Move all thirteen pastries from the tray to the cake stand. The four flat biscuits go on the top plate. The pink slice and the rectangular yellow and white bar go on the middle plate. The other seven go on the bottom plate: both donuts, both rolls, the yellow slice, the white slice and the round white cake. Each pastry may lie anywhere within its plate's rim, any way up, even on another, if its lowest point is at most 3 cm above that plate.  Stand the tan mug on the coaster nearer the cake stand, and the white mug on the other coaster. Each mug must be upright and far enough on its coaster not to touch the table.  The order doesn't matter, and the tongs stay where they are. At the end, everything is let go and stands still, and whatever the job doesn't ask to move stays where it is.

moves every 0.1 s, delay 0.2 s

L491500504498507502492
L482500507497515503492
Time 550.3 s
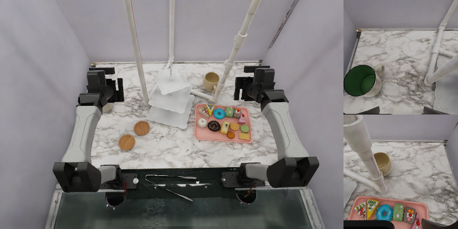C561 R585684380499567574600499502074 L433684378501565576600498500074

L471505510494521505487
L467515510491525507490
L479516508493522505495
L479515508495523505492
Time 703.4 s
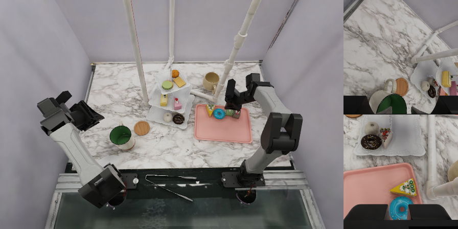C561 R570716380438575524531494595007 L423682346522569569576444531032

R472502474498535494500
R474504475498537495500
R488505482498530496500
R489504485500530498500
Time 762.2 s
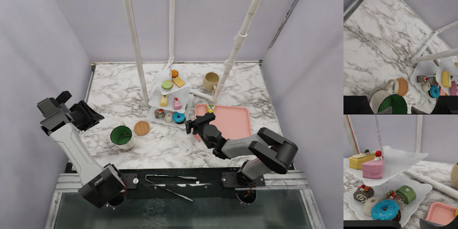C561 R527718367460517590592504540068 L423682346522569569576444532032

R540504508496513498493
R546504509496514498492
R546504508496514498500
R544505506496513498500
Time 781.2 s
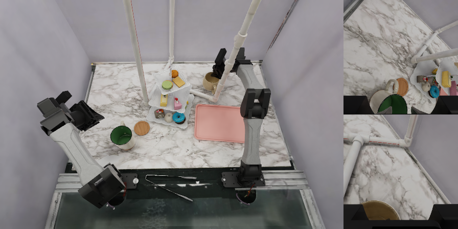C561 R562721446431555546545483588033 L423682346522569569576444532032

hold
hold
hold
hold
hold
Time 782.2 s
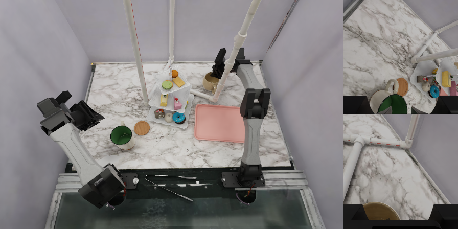C561 R562721446430555546544483588033 L423682346522569569576444532032

R500502499500500500483
R501501499499500500494
R505478502504501499494
R508456506509502499494
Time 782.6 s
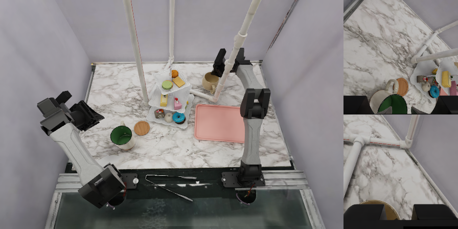C561 R561721446430554546544482588007 L423682346522569569576444532032

R514446508510505499494
R520437509510508499494
R517444508508508499494
R514450507507508500494
R513454508507507500494
R512457507506506500494
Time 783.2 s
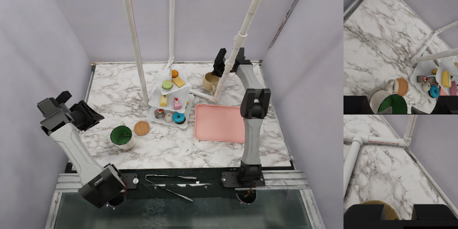C561 R562721446432556547547484587007 L423682346522569569576444532032

R512459507506505500494
R511462507506505500494
R511465507505505500494
R510468507505505500494
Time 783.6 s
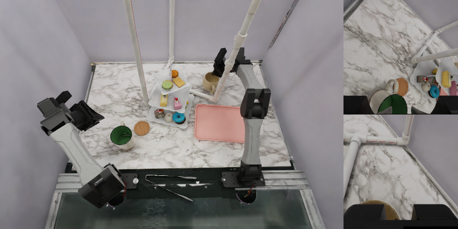C561 R563721446433557547549486586007 L423682346522569569576444532032

R510469507505505500494
R510469507505505500494
R510469507505505500494
R510469507505504500494
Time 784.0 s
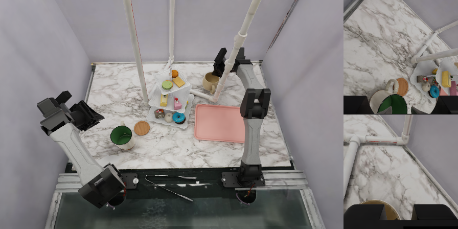C561 R563721446433557548550486586007 L423682346522569569576444532032

R510469507505504500494
R510469507506504500494
R509469507506503500494
R507470507506502500494
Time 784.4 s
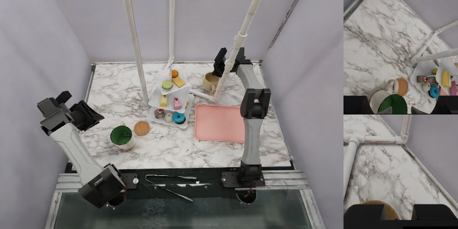C561 R563721446434558548551488585007 L423682346522569569576444532032

R505470506507501500494
R501476504506500500494
R498484501504499500494
R497493501
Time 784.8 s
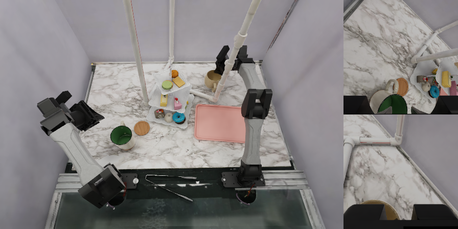C561 R566717447436557552554485583007 L423682346522569569576444532032

R497501501
R497504500
R497504500
R497504500
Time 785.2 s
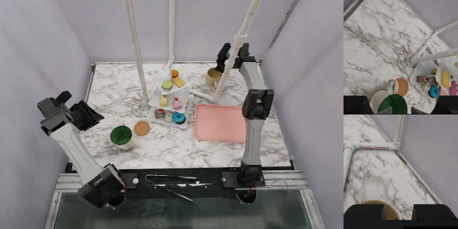C561 R566713447436555553554482583007 L423682346522569569576444532032

R498505499
R499504499
R499505499
R499504499
R499504499
R499504499
R510500497501497500494
R521496495504494499494
R533496492504493499494
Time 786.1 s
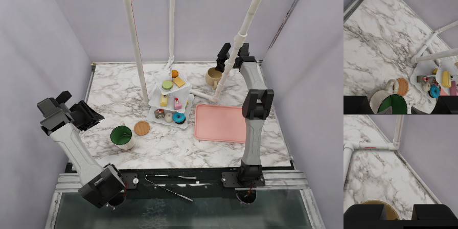C561 R566713448436555554553482583007 L423682346522569569576444532032

R545495491504495498494
R544492493505496498494
R540493492505496498494
R536495490504495498494
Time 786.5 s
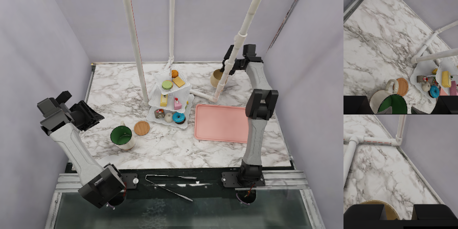C561 R576714445434555551549481585007 L423682346522569569576444532032

R535499487502494498494
R526497493503495498494
R527499489503496499494
R526506480500497499494
